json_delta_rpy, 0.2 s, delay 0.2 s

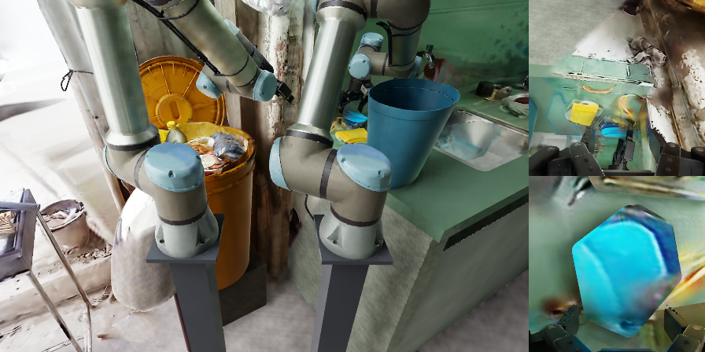R 711 -347 44, 22 7 -97, -31 95 0, 87. L 467 -53 201, 41 -58 -71, 82 57 0, 61. Camera -565 2 576, 83 1 -56, 1 -100 0

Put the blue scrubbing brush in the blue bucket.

{"right": {"position": {"x": 1.1, "y": 0.3, "z": -6.5}, "grip": 1.00}, "left": {"grip": 0.70}}
